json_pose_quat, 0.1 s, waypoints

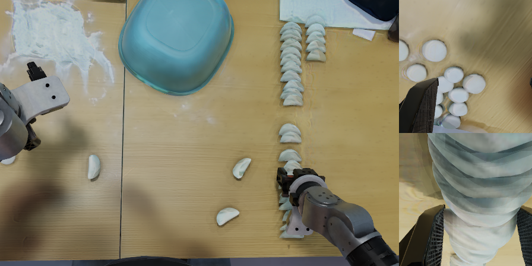R 212 -264 17, 44 -1 -90, 2 100 0, 41. L 272 205 111, 0 -2 -100, -86 -51 1, 56. Camera 135 4 865, 17 -10 -98, 0 -99 10
{"right": {"position": [0.212, -0.264, 0.017], "rotation": [0.228, 0.009, 0.974, -0.002], "gripper": 0.041}, "left": {"position": [0.272, 0.205, 0.111], "rotation": [0.009, 0.868, -0.496, 0.003], "gripper": 0.056}}

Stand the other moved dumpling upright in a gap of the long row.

{"right": {"position": [0.214, -0.263, 0.015], "rotation": [0.229, 0.005, 0.973, -0.002]}, "left": {"position": [0.272, 0.205, 0.110], "rotation": [0.008, 0.869, -0.494, 0.003], "gripper": 0.057}}
